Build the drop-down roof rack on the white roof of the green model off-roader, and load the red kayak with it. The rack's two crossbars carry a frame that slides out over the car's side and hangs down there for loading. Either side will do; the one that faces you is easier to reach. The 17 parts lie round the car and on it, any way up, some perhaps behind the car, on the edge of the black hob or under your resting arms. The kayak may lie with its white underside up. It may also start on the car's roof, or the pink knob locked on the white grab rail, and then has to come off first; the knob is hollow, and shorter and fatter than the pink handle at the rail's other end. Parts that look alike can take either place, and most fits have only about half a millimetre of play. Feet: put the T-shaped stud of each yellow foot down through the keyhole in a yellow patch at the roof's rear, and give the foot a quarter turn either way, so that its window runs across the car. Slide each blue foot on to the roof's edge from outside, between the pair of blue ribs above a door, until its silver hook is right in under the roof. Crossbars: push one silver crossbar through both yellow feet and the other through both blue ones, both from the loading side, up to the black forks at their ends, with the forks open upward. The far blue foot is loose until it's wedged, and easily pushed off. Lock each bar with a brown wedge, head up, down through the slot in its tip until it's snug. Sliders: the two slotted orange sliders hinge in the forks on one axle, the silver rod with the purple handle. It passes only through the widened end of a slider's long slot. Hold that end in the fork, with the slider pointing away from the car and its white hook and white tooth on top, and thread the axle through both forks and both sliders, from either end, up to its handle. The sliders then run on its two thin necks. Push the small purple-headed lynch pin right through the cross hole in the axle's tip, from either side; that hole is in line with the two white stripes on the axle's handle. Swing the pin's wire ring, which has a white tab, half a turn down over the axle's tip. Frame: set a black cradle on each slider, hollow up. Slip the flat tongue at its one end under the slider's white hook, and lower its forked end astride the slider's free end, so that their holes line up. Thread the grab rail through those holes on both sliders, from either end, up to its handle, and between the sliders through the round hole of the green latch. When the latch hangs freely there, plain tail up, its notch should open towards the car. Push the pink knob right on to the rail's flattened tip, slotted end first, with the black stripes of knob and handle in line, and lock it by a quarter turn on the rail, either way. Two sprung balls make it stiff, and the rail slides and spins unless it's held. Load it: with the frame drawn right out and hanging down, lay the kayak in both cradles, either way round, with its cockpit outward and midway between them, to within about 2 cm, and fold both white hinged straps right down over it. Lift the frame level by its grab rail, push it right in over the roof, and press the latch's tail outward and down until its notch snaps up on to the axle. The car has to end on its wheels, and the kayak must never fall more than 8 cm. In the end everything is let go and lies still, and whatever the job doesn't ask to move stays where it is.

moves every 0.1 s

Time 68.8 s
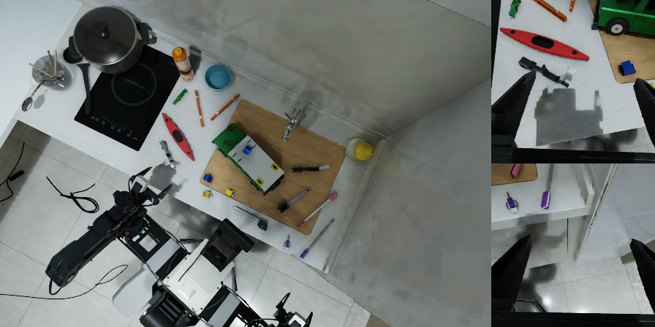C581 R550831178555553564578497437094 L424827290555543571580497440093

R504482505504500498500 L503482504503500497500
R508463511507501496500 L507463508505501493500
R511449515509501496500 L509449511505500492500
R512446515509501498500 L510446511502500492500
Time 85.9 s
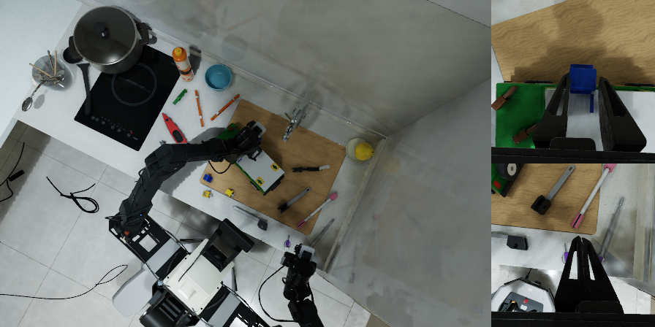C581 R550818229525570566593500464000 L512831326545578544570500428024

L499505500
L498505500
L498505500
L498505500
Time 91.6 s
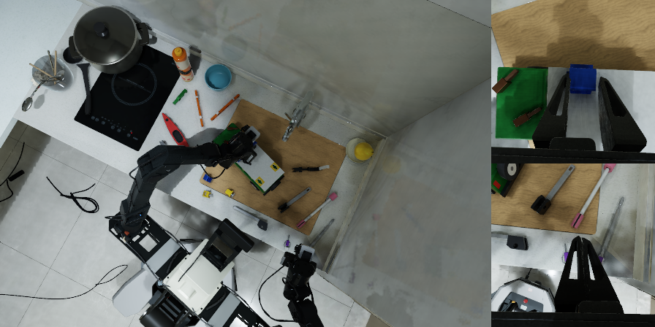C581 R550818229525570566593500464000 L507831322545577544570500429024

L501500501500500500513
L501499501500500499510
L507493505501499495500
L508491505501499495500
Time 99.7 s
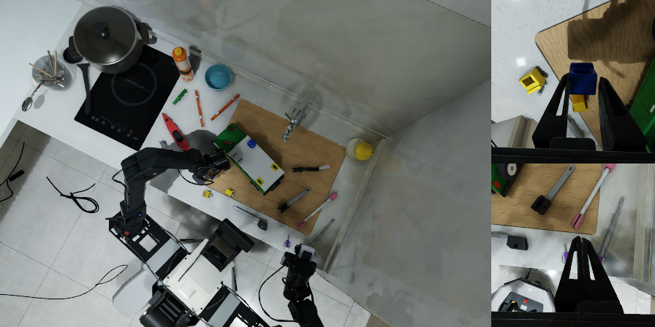C581 R550818229525570566593500464000 L468849295507600504577492564024

L510488502504517499490
L510487503505517500490
L510487503505517500490
L510487503505518499490
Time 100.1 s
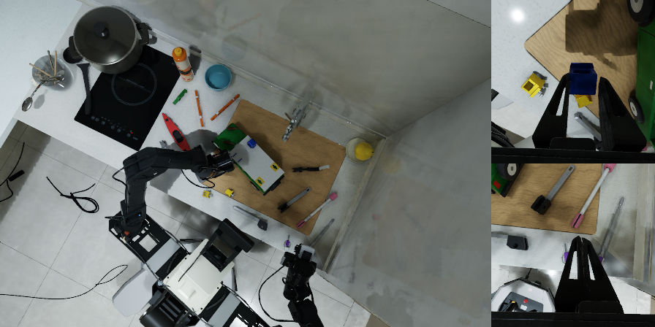C581 R550818229525570566593500464000 L471845296508599510590489541024

L510487503504518500490
L510487502504517500490
L510487503505517499490
L509487502505517500490
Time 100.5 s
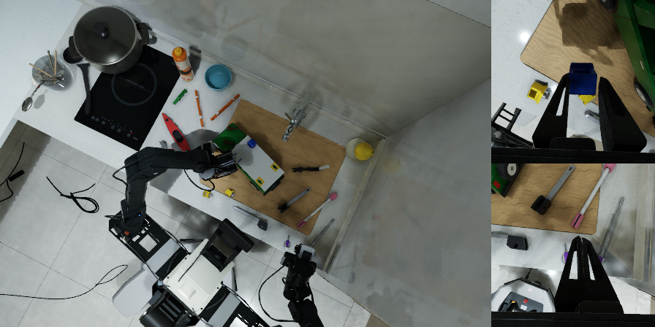C581 R550818229525570566593500464000 L475841298509598515598488516024

L509487503505517500490
L510487503504517499490
L510487503504517499490
L510487503505517500490
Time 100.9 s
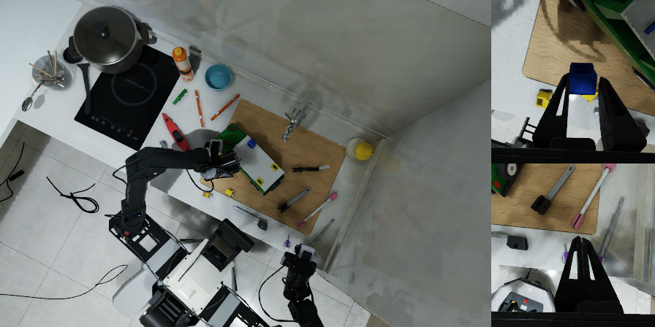C581 R550818229525570566593500464000 L478837299513597519599489489024

L510487503505517500490
L509487502505517499490
L509487503505517499490
L509486503505517499490
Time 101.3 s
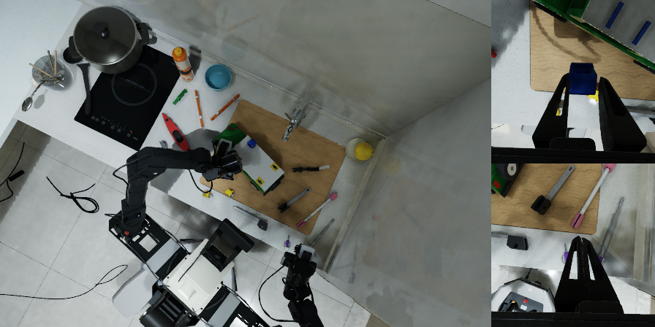C581 R550818229525570566593500464000 L481834300516596522594492466024

L510485504505516499490
L510486503504516499490
L510486504505517499490
L510487503505517499490
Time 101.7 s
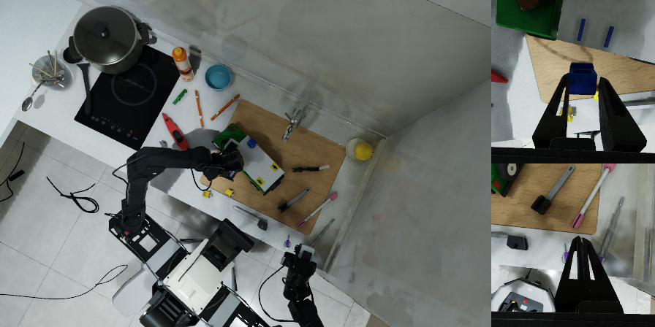C581 R550818229525570566593500464000 L485830302521595525582496443024

L510487503504517499490
L507493503502511499490
L504499503501505499490
L502504503501503499490
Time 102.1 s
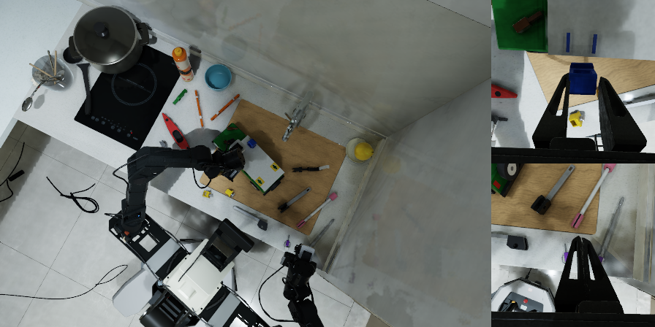C581 R550818229525570566593500464000 L488828303525593525571499430024

L502505502501503499490
L501502501
hold
L500498501
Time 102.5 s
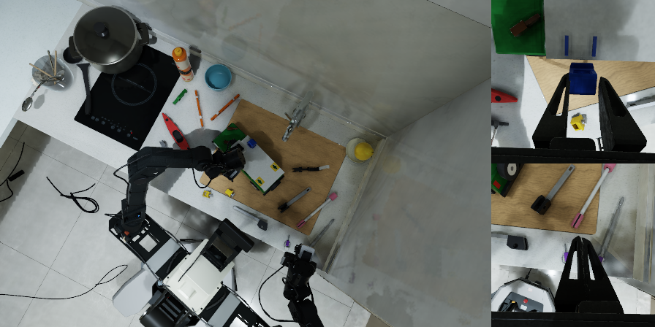C581 R550818229525570566593500464000 L489830303526593525569500428024

L500497501
L500497501
L500498501
hold
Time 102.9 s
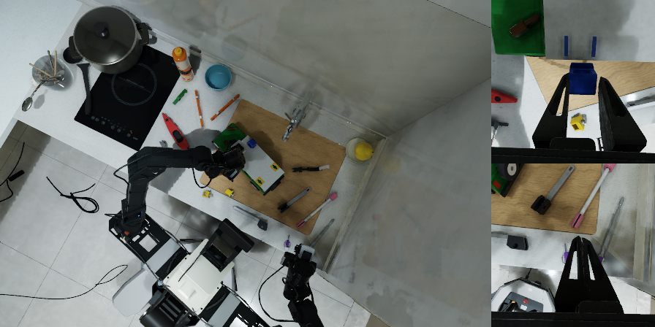C581 R550818229525570566593500464000 L489830303526593525569500428024

hold
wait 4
L501501502
L502503504
L502506503501499501490
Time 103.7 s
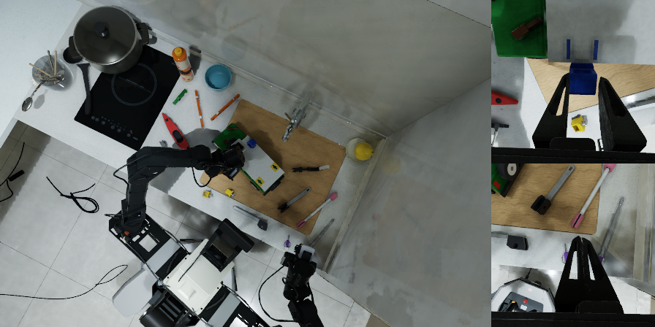C581 R550818229525570566593500464000 L489829304527593525569499428024

L501507501
L500508499
L499508499
L500506500
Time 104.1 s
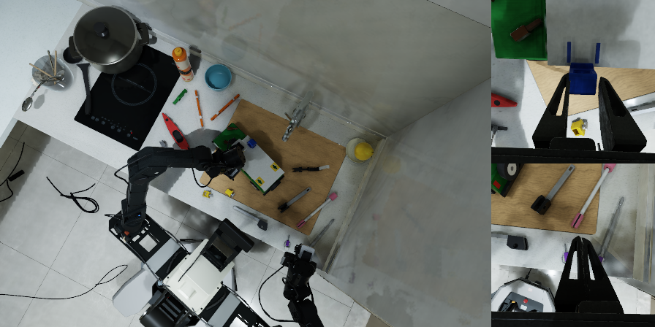C581 R550818229525570566593500464000 L489831304527593526570500429024

L500504499
L500503499
L500502499
L500502499
L500502499
L500502499
L500502499
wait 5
L500498500501501500490
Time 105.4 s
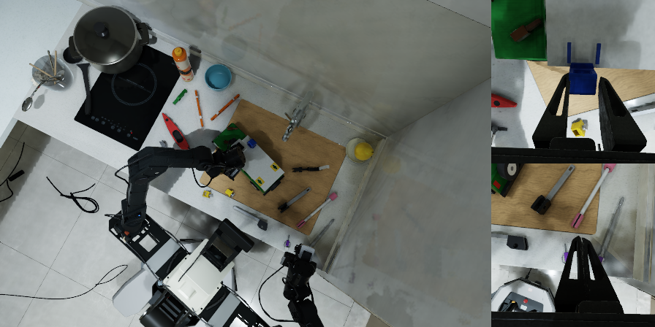C581 R550818229525570566593500464000 L489832305526593526570500429024

L501495500502501500490
L502497501
L503498503
L503498504
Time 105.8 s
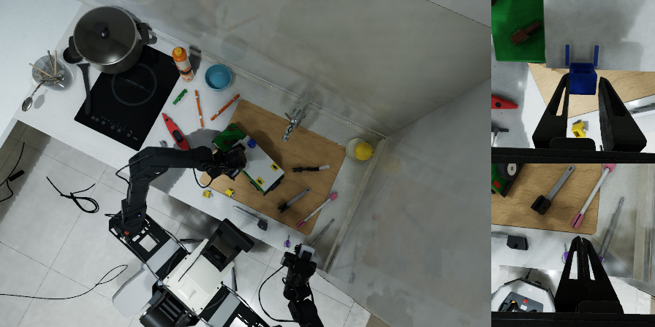C581 R550818229525570566593500464000 L490832305526593527569502428024

L503498504
L502498504
L502498502
L501498502
